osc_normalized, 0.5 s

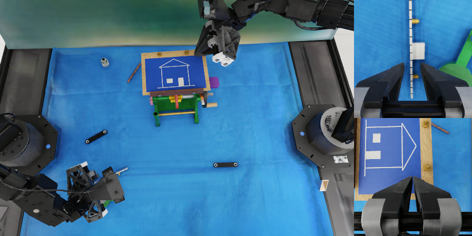R 189 -69 224, -1 63 -77, 100 3 1, 0. L -114 231 19, 41 -11 -90, -87 -35 -36, 22. Camera -207 3 771, 36 -1 -93, -3 -100 0

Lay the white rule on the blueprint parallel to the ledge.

[0.000, 0.000, 0.000, 0.000, 0.000, 0.000, 1.00, -0.002, -0.004, -0.003, -0.001, -0.007, -0.006, 1.00]
